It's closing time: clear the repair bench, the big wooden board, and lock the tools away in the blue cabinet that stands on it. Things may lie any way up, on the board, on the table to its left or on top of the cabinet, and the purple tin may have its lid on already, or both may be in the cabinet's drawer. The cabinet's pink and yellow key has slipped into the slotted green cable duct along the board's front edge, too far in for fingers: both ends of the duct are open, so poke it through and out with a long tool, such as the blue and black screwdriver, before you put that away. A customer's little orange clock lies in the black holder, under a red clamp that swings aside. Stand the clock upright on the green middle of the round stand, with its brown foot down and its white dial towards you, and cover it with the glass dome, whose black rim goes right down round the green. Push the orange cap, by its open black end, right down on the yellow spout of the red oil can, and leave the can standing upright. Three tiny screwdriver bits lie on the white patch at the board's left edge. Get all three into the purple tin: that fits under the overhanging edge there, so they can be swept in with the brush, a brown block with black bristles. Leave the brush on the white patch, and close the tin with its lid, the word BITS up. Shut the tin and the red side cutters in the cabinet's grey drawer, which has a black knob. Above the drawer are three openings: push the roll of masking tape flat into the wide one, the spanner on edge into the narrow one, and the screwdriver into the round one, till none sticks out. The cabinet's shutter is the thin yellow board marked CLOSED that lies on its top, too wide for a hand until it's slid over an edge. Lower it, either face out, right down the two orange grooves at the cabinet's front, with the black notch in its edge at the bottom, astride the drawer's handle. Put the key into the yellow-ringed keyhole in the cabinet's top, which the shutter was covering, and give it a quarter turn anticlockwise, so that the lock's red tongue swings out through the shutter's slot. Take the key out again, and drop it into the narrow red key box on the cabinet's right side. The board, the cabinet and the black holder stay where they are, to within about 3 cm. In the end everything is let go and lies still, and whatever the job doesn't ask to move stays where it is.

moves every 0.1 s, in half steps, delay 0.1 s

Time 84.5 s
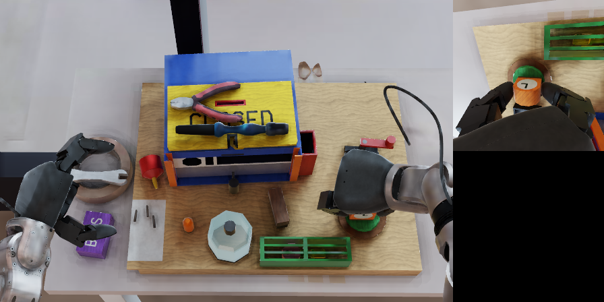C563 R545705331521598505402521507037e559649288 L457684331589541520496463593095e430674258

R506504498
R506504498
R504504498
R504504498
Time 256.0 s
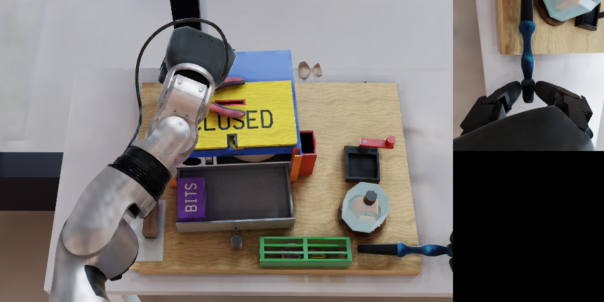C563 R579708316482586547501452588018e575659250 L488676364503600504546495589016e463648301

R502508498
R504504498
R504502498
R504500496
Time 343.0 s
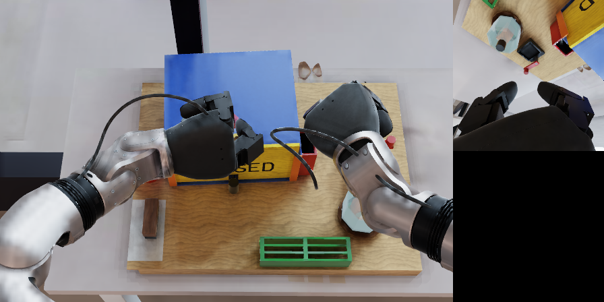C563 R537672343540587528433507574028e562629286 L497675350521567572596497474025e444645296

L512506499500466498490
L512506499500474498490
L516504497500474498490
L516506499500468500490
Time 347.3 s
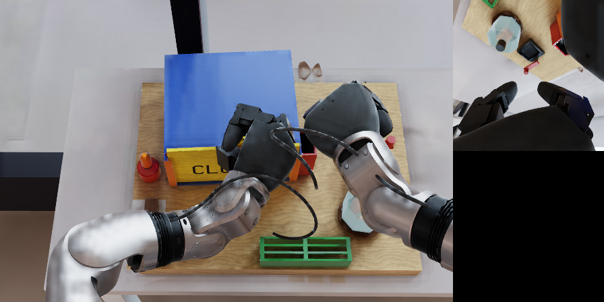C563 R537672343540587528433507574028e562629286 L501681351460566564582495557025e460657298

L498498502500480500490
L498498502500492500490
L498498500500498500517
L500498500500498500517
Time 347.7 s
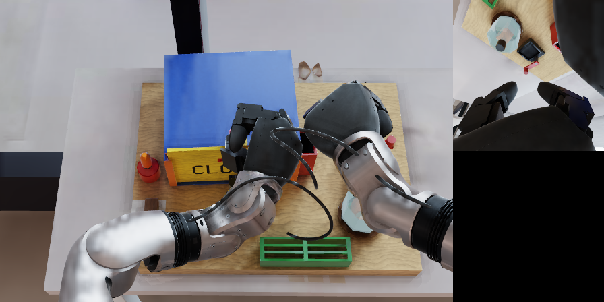C563 R537672343540587528433507574028e562629286 L501681351454566560576495565025e464657298

L500498500500498500514
L500496502502500498509
L500494502502500498508
L500494502502500498507
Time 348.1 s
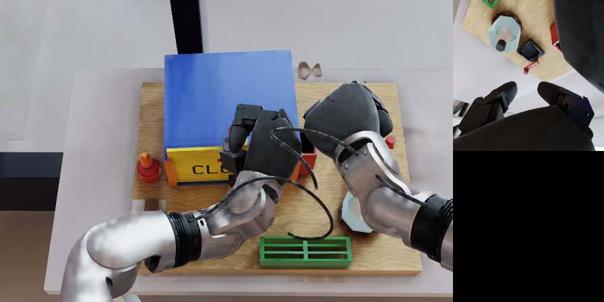C563 R537672343540587528433507574028e562629286 L501682351453566558575496566030e464657298

L500496502502500500506
L500496502502500500505
L500496502502500500505
L500496500502500500505
L494478498502500500505
L488460497502500500505
L465458484495496484505
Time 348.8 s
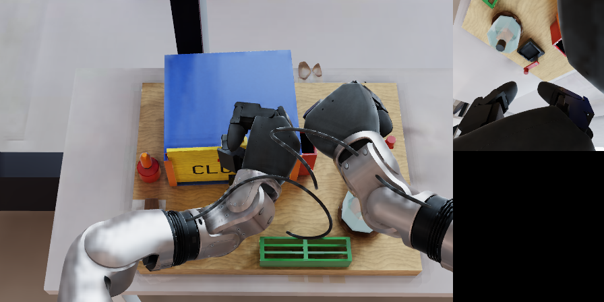C563 R537672343540587528433507574028e562629286 L500679351452565559575495566032e463656299

L450468473488496469505
L422482463483488447505
L413494455478486433505
R476500507502502500500 L413500449476486425505
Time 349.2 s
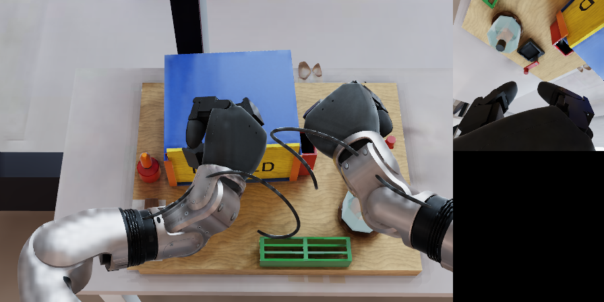C563 R537672343540587528433507574028e560629287 L484675346465579550566483573032e447654295

R455500515502506498500 L411494451477486423505
R443498521506508498500 L415490453479488421505
R447494525508512498500 L413490453481488421505
R443492525508510498500 L409486455481484421505
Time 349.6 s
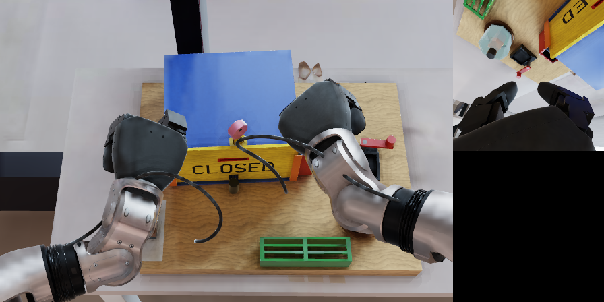C563 R528674345542587527434508575028e555631291 L468676339494593537548470582032e432655283

R448488527508512498500 L415484457483486421505
R446490527508512498500 L416478461483486421505
R450490527508514498500 L418476461485488421505
R471490520506510500500 L414470467489486420505
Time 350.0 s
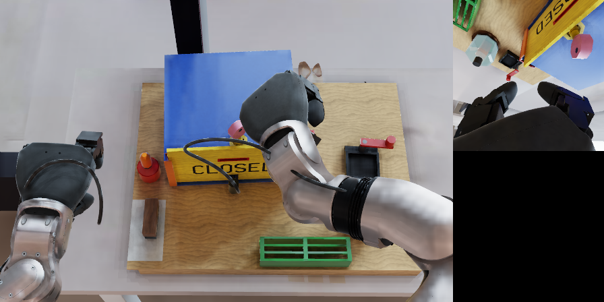C563 R517673349544585528437507578028e545633296 L448678330531592524521468593032e421651264

R493492510504506500500 L410458473493484420505
R506492506 L445458491501490446505
R504494504 L478456505510498473505
R504496504 L502476504508502492505
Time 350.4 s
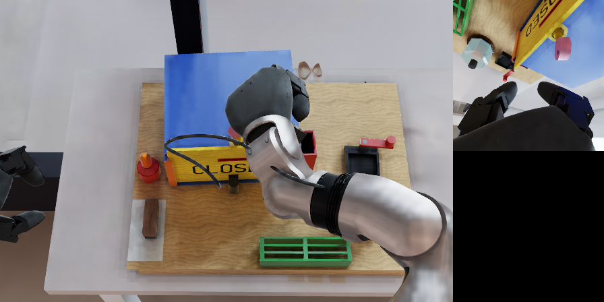C563 R514673351545585529439505579028e540634298 L434675325560576524500471596032e418646252

R502496502 L502494498
hold
hold
hold
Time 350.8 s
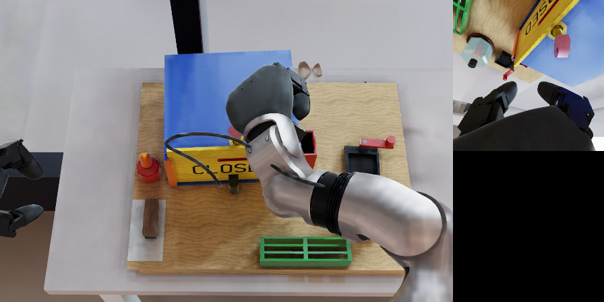C563 R514672351545584529440505580028e540633298 L434674325562575525500469595032e418645252

hold
hold
hold
R472492500
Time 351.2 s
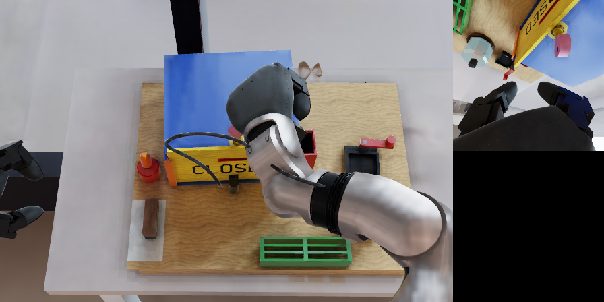C563 R514672351545584529440505580028e539633298 L434674325562574525499469595032e418645252

R444484499
R434496500500500500500
R444512499
R458518500
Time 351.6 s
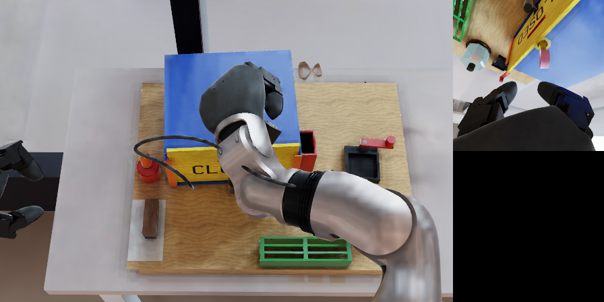C563 R504672350546584530438506579028e533634298 L434674325562574525499469595032e418645252

R476522503
R488526505
R492528504500500500500
R494522504
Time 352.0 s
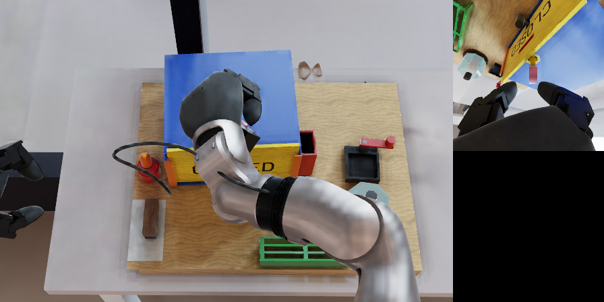C563 R499675350546584529439506579028e527637298 L434674325562574525499469595032e418645252

R496516504
R500516504
R504518504
R504520504
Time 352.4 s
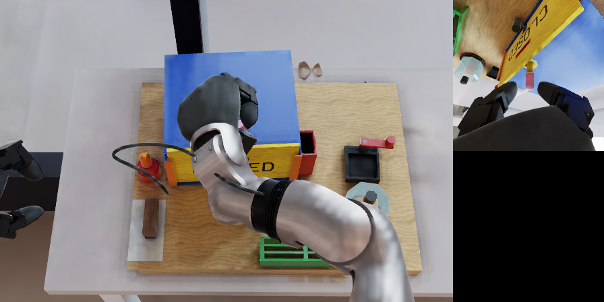C563 R499678351545584529439505579028e526639298 L434674325562574525499469595032e418645252

R504520504
R502514504
R502508502
R500504500
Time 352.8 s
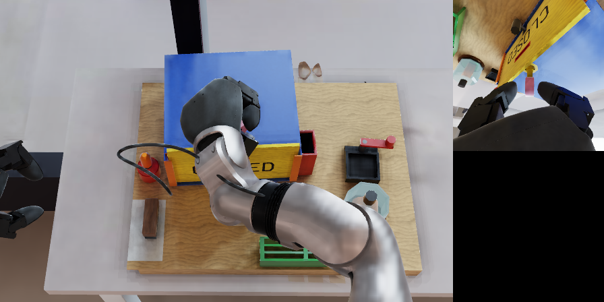C563 R499680351545585529439505579028e526641298 L434674325562574525499469595032e418645252

R500506500500498498470
R500506500500498498470
R500504500500498500481
R500504500500498500493
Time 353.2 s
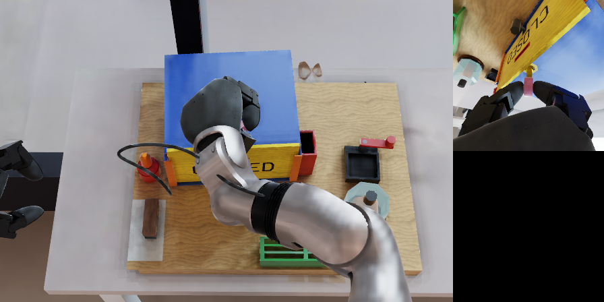C563 R499680351545584529439505579011e526641298 L434674325562574525499469595032e418645252

R500504500500498500493
R500502500500500500493
hold
hold
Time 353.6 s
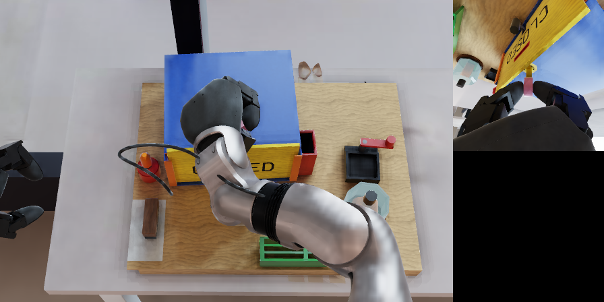C563 R499680352545584530439505579011e526641298 L434674325562574525499469595032e418645252

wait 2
R500502500500484500493
R500500500500470500493
R500500498500460498493
R496502494498458498493
R496502496498456498493
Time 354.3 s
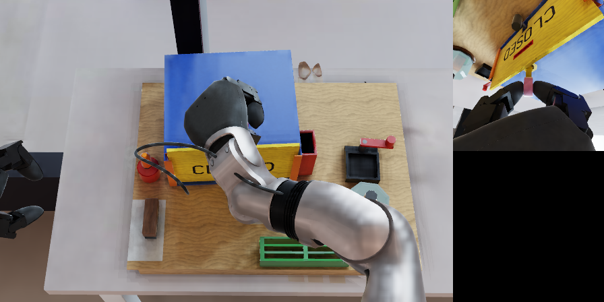C563 R500680352539584537426504567011e531640299 L434674325562574525499469595032e418645252

R498500498498456500493
R496500496498456500493
R498500496498458500493
R498500496500458498493
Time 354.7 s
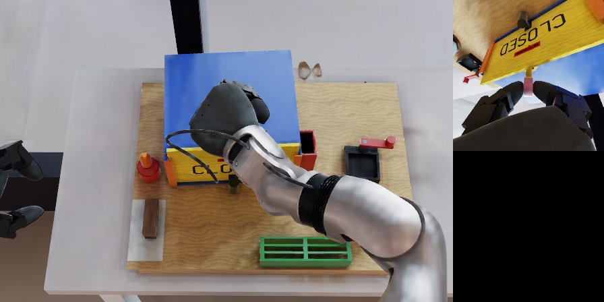C563 R499680352528584546411504546011e538638298 L434674325562574525499469595032e418645252

R496500496498456498493
R498500496498456498493
R500500496498456498493
R500500496498458498493
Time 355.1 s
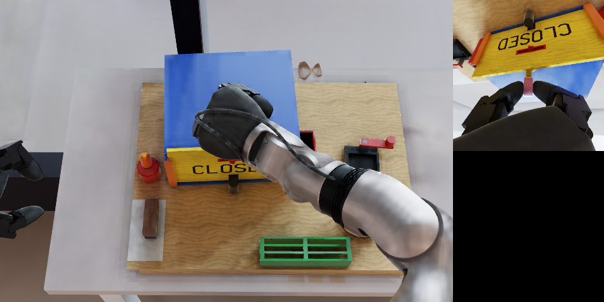C563 R499680352515584552402504521011e541637298 L434674325562574525499469595032e418645252

R498498498498458498493
R500500498498458498493
R500498498500456500493
R500498498500472500493
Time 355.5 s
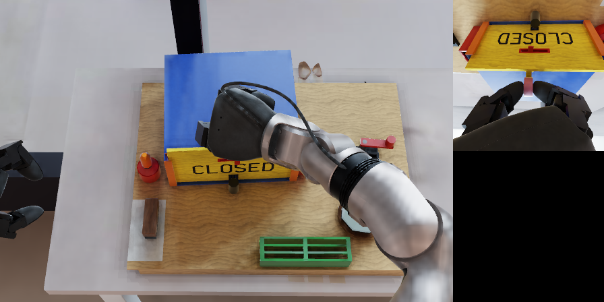C563 R499681352501584555400504495011e541637298 L434674325562574525499469595032e418645252

R500498498498488498493
hold
hold
hold
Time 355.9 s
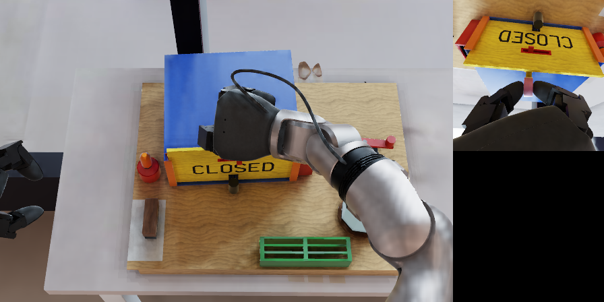C563 R499681352496584554401505487011e540637298 L434674325562574525499469595032e418645252

hold
hold
hold
hold
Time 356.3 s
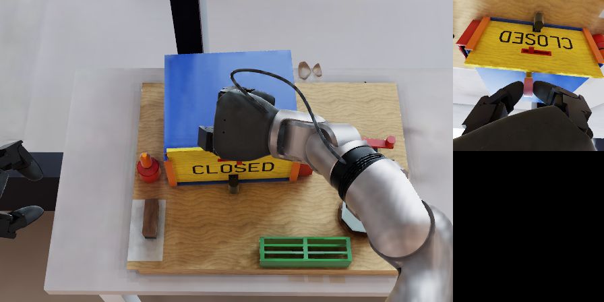C563 R499681351497584554401505486011e540637298 L434674325562574525499469595032e418645252

hold
R500498502500510502493
R502496502502520502493
R500480500502518502493
R498464500502510502493
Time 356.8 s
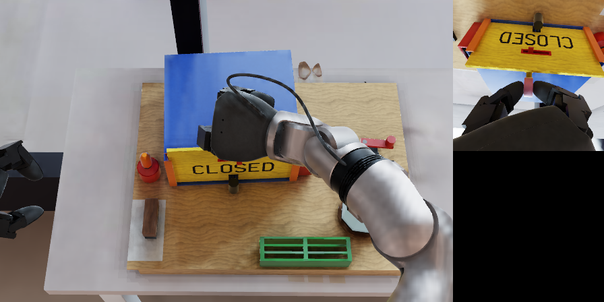C563 R499681351501584554401506491011e540636298 L434674325562574525499469595032e418645252

R512452503
R524446507502502506493
R551460509502504506493
R563478508500502506493
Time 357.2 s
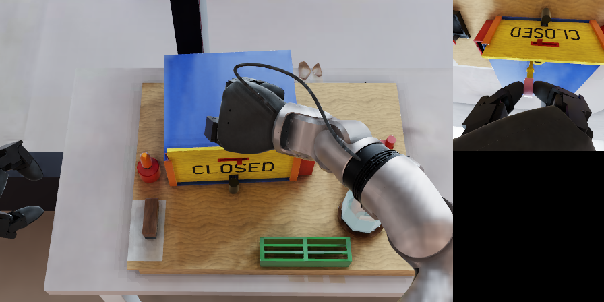C563 R504675351504584554400508496011e544632297 L434674325562574525499469595032e418645252

R558488507
R567496508
R575498510
R573496512
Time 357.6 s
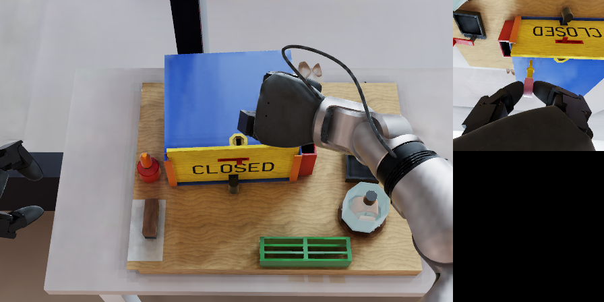C563 R515673352503585552400506496011e549631295 L434674325562574525499469595032e418645252

R555512509504502502493
R537524508
R520518507
R511514509506502502493
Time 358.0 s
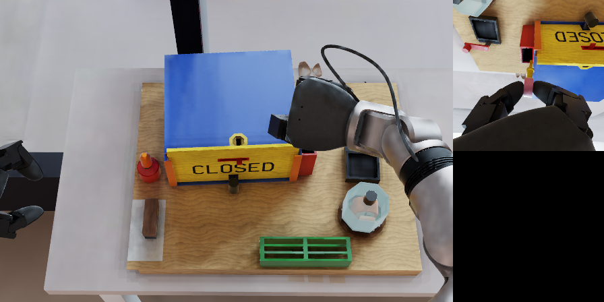C563 R524677352503586552400506496011e551633294 L434674325562574525499469595032e418645252

R502518508
R500518508
R502512508506500502493
R502508508506500502493
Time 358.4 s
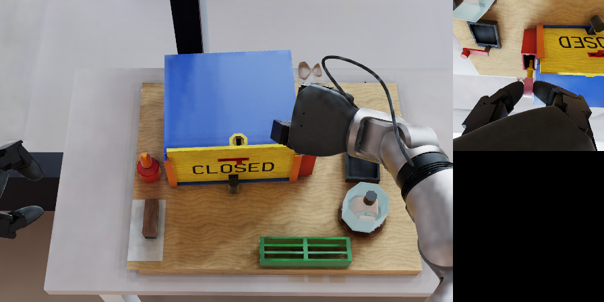C563 R524682353503586552400505497011e551636294 L434674325562574525499469595032e418645252

R502510508
R500510508
R502508508
R502508506
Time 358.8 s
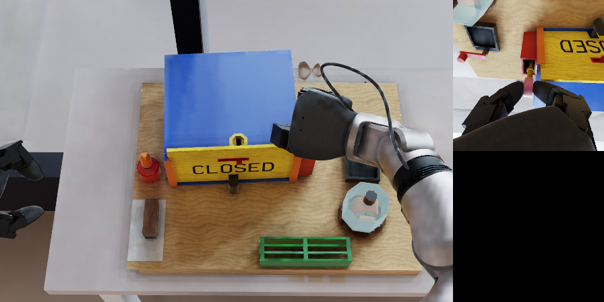C563 R524685353503586552400505497011e550638295 L434674325562574525499469595032e418645252

R500504506
R500500506
R500498506
R502496504
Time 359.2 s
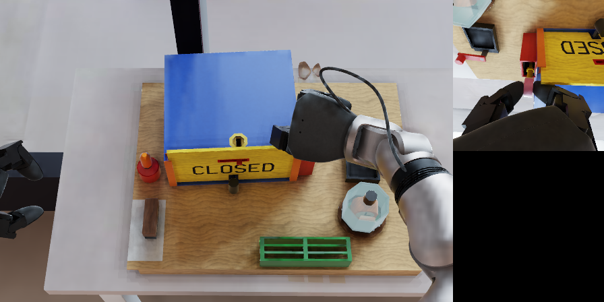C563 R524686353503585552400505497011e550639295 L434674325562574525499469595032e418645252

R502496504
R500496504
R500496504
R500498504
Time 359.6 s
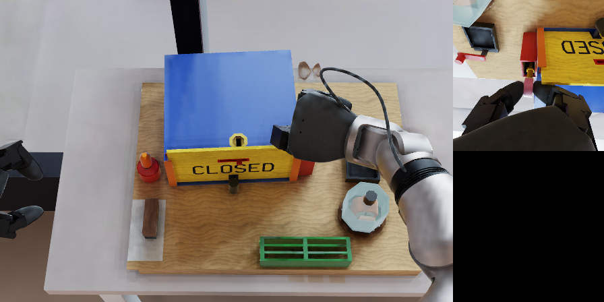C563 R525686353502585553400505497011e550640295 L434674325562574525499469595032e418645252

R500498502
hold
hold
hold
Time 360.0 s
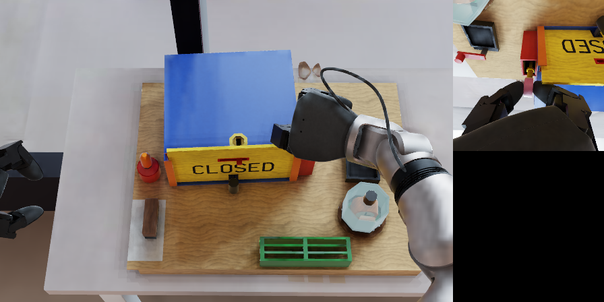C563 R525686354502584554400505497011e550640295 L434674325562574525499469595032e418645252

R500500498500500500516 L500500500500500500523
R500500498498500500516 L500500500500500500523
R498500498498500500512 L500500500500500500538
R498500500500500500508 L500500500500500500533
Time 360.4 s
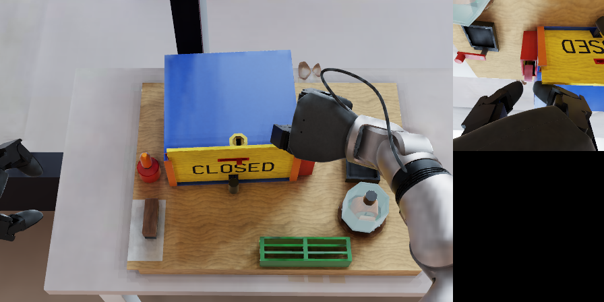C563 R525686353502585553400505497014e550640295 L434674325562574525499469595046e418645252

R500500500500500500507 L500500500500500500525
R500500500500500500506 L500500500500500500516
R500500500500500500505 L500500500500500500511
R500500500500500500505 L500500500500500500509
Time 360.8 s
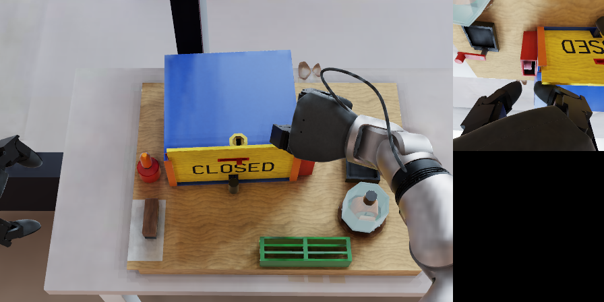C563 R525686353502585553400505497016e550640295 L434674325562574525499469595066e418645252

R500500500500500500505 L500500500500500500507
R500500500500500500505 L500500500500500500506
R500500500500500500505 L500500500500500500506
R500500500500500500505 L500500500500500500506
R499482490500500500505 L500500500500500500524
